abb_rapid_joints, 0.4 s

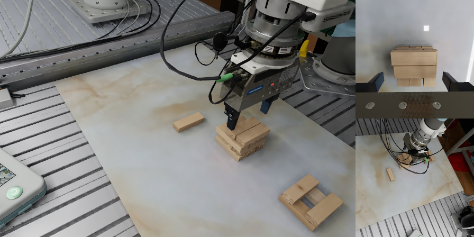R joints -7 -91 110 -109 -90 -97, 466 53 84, 0 0 -100, 100 -1 0, 93. Camera 836 300 443, -46 -59 -67, -82 57 6
MoveAbsJ [-7.4,-90.7,109.9,-108.8,-89.7,-96.8], vmax, fine, tool0;
g_MoveTo 92.7;

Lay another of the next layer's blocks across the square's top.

MoveAbsJ [-7.5,-90.0,111.4,-111.1,-89.9,-97.0], vmax, fine, tool0;
g_MoveTo 92.9;
